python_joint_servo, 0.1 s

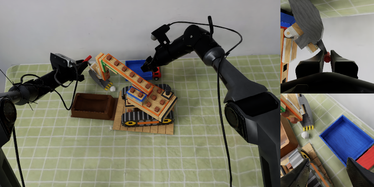R joints 19 137 -126 37 59 -37, 508 2 132, 20 63 -75, 78 -56 -26, 54. L joints 15 126 -72 68 -52 -48, 540 258 111, 77 -56 -30, 56 82 -11, 12. Camera 13 -3 711, 54 5 -84, 1 -100 -5
right.servo_j([0.325, 2.395, -2.201, 0.639, 1.038, -0.653])
right.gripper.move(0.054)
left.servo_j([0.257, 2.192, -1.257, 1.184, -0.902, -0.831])
left.gripper.move(0.012)

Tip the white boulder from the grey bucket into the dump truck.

left.servo_j([0.253, 2.199, -1.236, 1.188, -0.887, -0.820])
left.gripper.move(0.007)
